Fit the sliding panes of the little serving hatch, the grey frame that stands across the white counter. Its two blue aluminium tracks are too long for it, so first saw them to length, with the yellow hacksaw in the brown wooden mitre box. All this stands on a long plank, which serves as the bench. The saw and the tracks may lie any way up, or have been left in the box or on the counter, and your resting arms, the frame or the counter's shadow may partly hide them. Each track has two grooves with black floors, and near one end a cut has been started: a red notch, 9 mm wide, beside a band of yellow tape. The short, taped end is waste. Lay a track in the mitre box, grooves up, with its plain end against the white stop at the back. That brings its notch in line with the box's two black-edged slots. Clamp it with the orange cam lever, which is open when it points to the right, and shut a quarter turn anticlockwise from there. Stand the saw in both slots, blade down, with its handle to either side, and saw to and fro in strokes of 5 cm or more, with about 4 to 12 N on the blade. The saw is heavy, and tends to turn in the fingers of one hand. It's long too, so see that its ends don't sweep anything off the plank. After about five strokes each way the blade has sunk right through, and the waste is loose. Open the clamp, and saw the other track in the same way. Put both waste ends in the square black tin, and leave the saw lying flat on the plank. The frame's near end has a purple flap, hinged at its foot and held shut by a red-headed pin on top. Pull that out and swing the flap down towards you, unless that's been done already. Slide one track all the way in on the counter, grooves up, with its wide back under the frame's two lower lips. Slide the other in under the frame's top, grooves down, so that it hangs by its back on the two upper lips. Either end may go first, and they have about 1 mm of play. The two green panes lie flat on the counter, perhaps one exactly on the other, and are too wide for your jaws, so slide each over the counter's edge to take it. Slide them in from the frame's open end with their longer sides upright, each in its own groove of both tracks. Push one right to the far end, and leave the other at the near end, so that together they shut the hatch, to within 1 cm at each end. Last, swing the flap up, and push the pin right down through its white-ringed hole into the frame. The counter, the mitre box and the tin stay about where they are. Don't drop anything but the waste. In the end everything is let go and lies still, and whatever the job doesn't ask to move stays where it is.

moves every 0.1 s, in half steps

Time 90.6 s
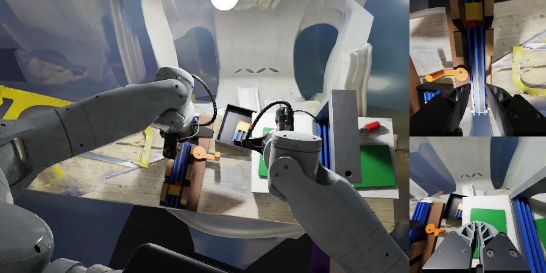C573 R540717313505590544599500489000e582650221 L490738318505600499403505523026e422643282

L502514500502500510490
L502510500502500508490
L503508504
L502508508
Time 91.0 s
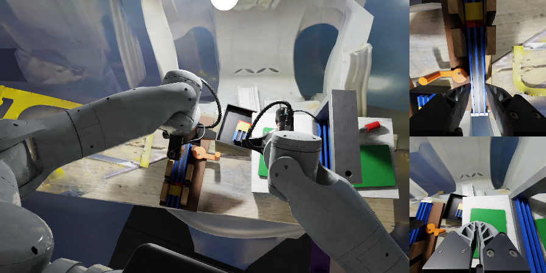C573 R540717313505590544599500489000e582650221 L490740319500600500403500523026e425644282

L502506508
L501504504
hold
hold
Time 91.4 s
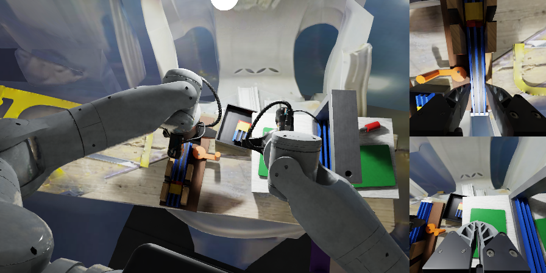C573 R540717313505590544599500489000e582650221 L490740319500600500403500523026e426644283

hold
L500500500500500502515
L500500500500500502515
L502500500500500500512
hold
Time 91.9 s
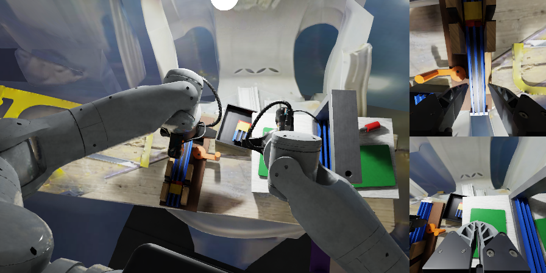C573 R540717313505590544599500489000e582650221 L490740320500600500403499523039e426644283

hold
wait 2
L496472499500496500500
L492442502
L489428508500494498500
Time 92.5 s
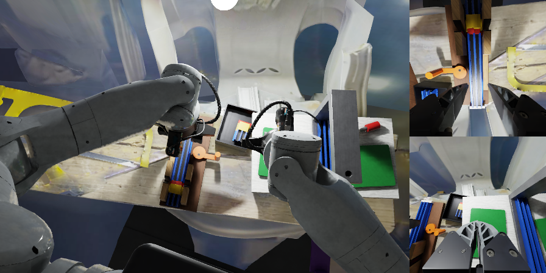C573 R540717313505590544599500489000e582650221 L489733319499600499402499521039e423643283

L466456515500480498500
L441484522500468498500
Re510492510 L449500512498478498500
Re511490512 L453500512498478498500
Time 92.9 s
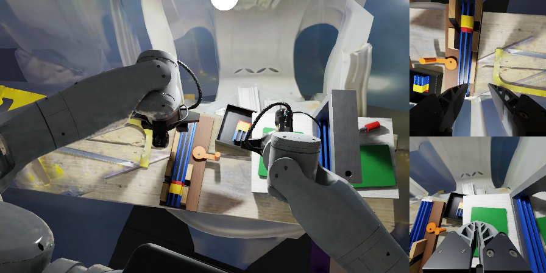C573 R540717312504590543599500489000e583650222 L480729322501600499400501504039e416639282

R503498505 L442500516497468496500
R501498506 L448502515498476498500e471478498
R474508495500490500500 L457502511498482500505
R446518487500482500500 L457500511498480498505
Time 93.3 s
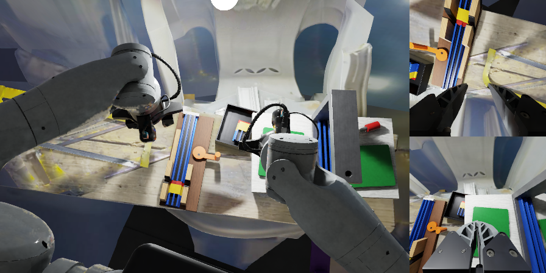C573 R537718312503590544600500493000e583650223 L471730325503600497401503487042e411635281

R431524482500480500500 L446502515498474498500
R459516488500488500500 L466502511500484500500
R459516488498488500500 L467500509500484500500
R446520485500482500500 L459500510498478498500
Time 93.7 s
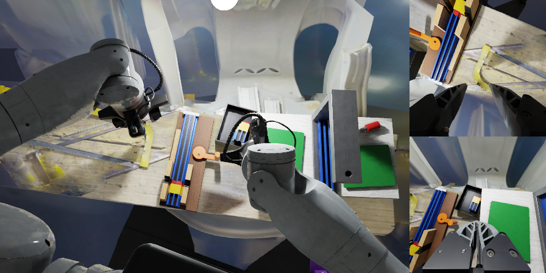C573 R526722308498590544600500504000e580651224 L463730327505600497404504473044e407633279

R431524482500478500500 L444500516498474500500
R461514490500488498500 L465500509498484500500
R460514492500488500500 L467502509498486498500
R447518489502482500500 L460502512497478496500
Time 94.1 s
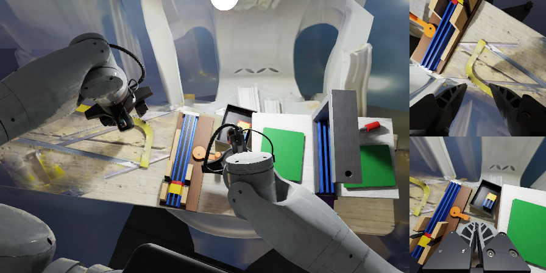C573 R516726305493590543599500516000e577652226 L455730329506600496409504460044e404631278

R433524481500478500500 L442500516498474500500
R459514490500488500500 L465500509500484500500
R481526496500494498500 L459500510500480498505
R485544499502494498500 L442502516497470496505
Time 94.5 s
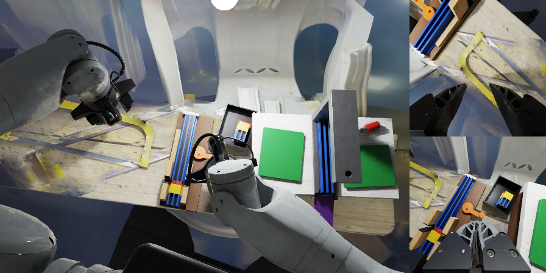C573 R508731303489590543597500524000e574653228 L447730332509600496416505446047e401628277

R487536499 L444500516498476502500
R504526509 L450500514498476500500
R515524521 L442502516497470496500
R514516518 L444500516498476500500
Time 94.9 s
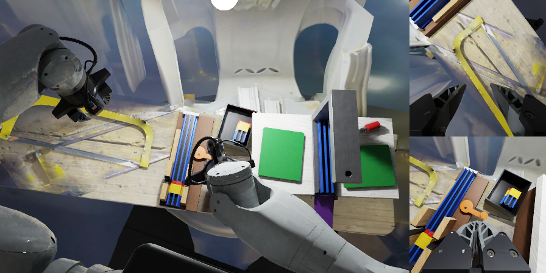C573 R509737304489590542597500525000e573653230 L436731335510599496428505431048e399626276

R512504528 L448500515498476500500
R511500543 L440502516497468496500
R512498536 L448500515498476500500
R506496540 L448500515498476500500
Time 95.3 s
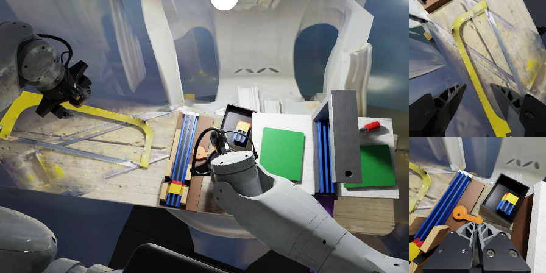C573 R510738309489590542597500526000e572652233 L426731338512599496442504419048e398625275

R498496547 L442502516497468496500
R497494544 L448500515500476500500
R489494537 L452500514500478500500
R485496534 L454500514497476496500
